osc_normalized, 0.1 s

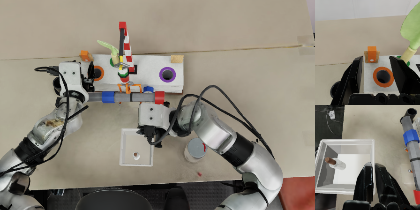R 250 -10 151, -3 76 -64, 100 -2 -7, 5. L 425 148 145, 93 -4 -35, -4 -100 0, 42. Camera 79 -54 924, 29 0 -96, 1 -100 0

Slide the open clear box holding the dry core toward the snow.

[-0.003, 0.027, -0.042, -0.006, -0.001, 0.006, 1.00, 0.000, 0.000, 0.000, 0.000, 0.000, 0.000, 0.02]
